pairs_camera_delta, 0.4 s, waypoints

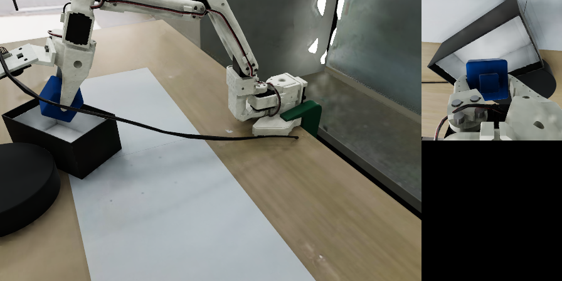R -206 -60 490, -35 82 45, 45 57 -69, 42. Camera 333, -1 -81 -58

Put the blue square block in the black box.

position x=-1 y=+42 z=+28 rotation rx=+2.7 ry=+4.9 rz=-6.8 grip=-42
